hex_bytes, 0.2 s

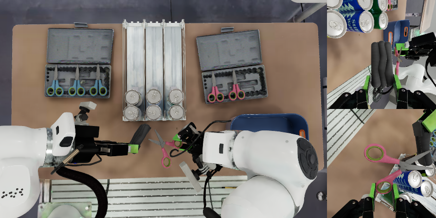R 68 657 -70, -57 82 -1, -51 -34 79, 34. L -79 624 -82, 81 58 -8, 58 -81 -1, 43. Camera 856, 3 100 5, 100 -3 0

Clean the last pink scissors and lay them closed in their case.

7FF804805800800800FF375384E926800800800F87
